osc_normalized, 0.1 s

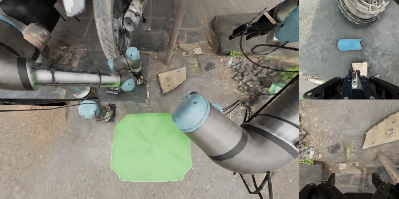R 373 -468 413, 48 0 -88, -3 100 -2, 88. L 301 119 63, 0 0 -100, 95 33 0, 13. Camera -110 6 744, 32 1 -95, 3 -100 -1

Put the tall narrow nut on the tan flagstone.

[0.000, 0.000, 0.000, 0.000, 0.000, 0.000, -1.00, 0.000, 0.000, 0.000, 0.000, 0.000, 0.000, 1.00]
